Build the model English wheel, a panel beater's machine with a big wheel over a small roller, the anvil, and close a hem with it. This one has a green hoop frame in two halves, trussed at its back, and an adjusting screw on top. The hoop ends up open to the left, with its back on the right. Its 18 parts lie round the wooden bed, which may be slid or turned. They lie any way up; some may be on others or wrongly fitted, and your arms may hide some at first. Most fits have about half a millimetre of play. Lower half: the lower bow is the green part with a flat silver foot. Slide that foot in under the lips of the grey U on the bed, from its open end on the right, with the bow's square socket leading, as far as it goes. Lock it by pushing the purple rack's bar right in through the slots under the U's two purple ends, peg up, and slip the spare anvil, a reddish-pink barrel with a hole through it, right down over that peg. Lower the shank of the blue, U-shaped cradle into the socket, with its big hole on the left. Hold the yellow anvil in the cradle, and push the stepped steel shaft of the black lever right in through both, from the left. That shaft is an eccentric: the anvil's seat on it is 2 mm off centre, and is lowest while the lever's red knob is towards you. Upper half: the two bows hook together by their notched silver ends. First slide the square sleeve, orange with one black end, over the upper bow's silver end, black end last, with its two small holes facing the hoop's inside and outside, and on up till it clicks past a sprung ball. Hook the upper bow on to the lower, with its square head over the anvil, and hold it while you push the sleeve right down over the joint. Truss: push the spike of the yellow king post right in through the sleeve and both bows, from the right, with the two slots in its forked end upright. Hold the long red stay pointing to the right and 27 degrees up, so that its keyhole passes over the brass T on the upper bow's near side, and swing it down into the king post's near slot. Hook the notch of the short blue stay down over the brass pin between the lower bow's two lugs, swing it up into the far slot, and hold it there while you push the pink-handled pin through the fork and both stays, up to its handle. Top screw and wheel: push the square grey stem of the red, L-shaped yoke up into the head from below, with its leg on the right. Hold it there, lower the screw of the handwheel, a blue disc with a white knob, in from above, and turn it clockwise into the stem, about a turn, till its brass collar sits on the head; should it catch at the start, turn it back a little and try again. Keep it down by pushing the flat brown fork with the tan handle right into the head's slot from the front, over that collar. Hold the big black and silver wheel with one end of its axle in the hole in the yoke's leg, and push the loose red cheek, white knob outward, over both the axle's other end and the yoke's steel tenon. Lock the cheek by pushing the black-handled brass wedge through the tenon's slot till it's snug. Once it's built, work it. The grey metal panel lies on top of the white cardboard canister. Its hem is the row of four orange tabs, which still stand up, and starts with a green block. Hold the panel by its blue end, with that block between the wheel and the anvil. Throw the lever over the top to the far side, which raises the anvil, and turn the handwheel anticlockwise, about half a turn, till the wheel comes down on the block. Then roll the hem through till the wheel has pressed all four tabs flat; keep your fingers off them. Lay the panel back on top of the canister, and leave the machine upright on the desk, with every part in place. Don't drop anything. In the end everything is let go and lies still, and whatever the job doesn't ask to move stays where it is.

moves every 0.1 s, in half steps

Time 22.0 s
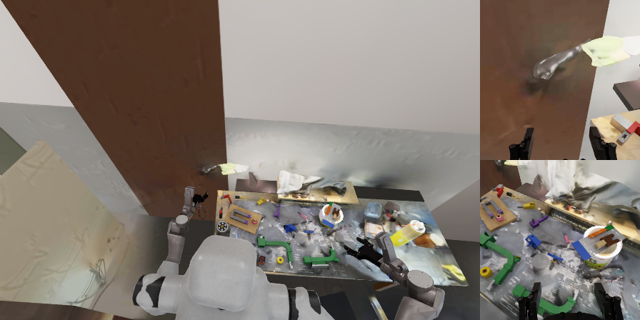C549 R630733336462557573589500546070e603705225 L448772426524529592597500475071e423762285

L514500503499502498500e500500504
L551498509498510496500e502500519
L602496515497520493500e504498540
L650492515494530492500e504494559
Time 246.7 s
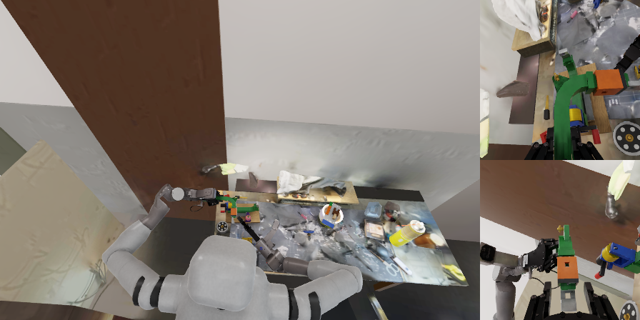C549 R505754374433480571511592537043e610724298 L483747398577559523496542409020e382725318

R508498503502506490500 L498482494527512506490
R518496507506510482500 L492478492530514509490
R526492511506514478500 L489478494530514509490
R529494512506516473500 L489478494530514505490
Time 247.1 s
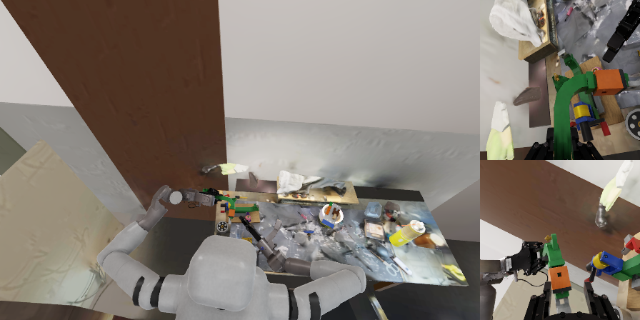C549 R509755376436487576527588538043e612721297 L482742397577557528484560422020e379722316

R517492508504510483500 L492486497519508503490
R517494508506512482500 L492490492519508503490
R522496510509516475500 L493482490529512503490
R524496511508516473500 L493482490531510502490
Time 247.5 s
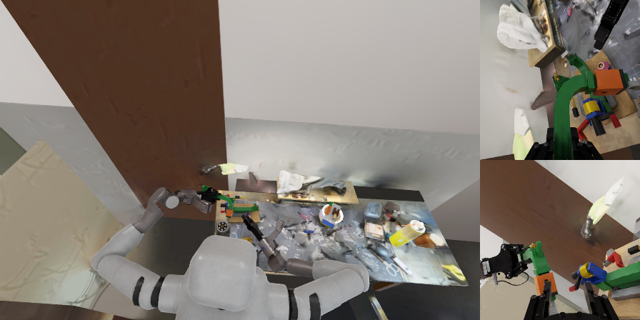C549 R513754377443494582546581538043e613718297 L481738396578552533478574436020e376720312

R525496513508518473500 L495484489531510502490
R524496511508518473500 L502486488532510499490
R520496511508518473500e501500497 L506486489533508497490
R521496513508518473500e499504498 L514492487533504495490
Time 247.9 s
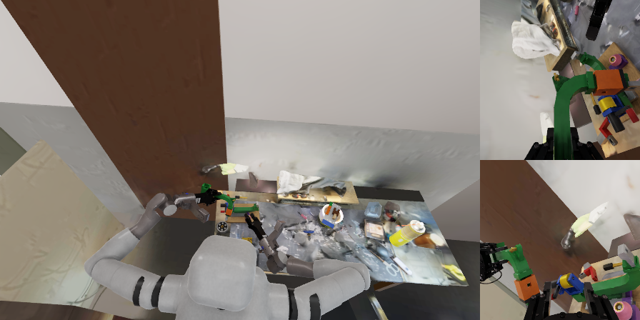C549 R519754380454500589567566534043e614716298 L482734395581542541476588459020e373719307

R521498513506518473500 L521496487532500493490
R515498509506514478500 L527502486525498492490
R510496509506510482500 L528506490520496491490
R512500508504510483500 L532508493518494490490
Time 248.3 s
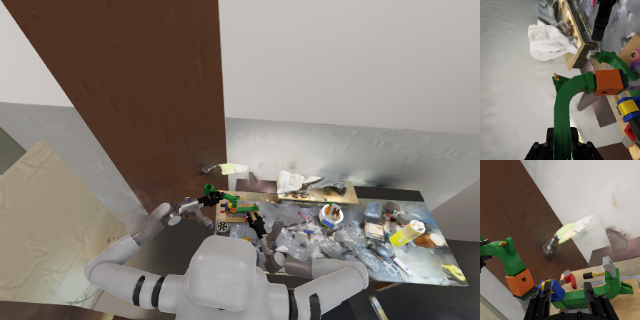C549 R523755382464504593580552529043e613717299 L486732394582528550482596477020e373721304

R507496506502508490500 L520508491508496494490
R502496506503506492500 L521510493506496493490
R505496507503506488500 L525506502510492493490
R508498508503508488500 L532512499508492492490
